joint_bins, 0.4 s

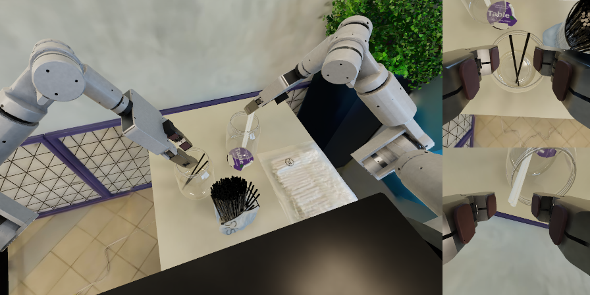R joints 146 -64 51 105 45 -100 28, 636 -359 233, 50 18 -85, -31 95 1, 68. L joints -144 -95 148 -88 -57 91 16, 498 -51 213, -1 -46 -89, -100 2 0, 69. Torso joints 345. Base. Head -19 55. Camera 57 -21 820, 57 -19 -80, -31 -95 0

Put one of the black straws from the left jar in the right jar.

144 136 152 76 183 134 47 173 130 125 125 128 131 131 129 180 128 128 128 128 128 128
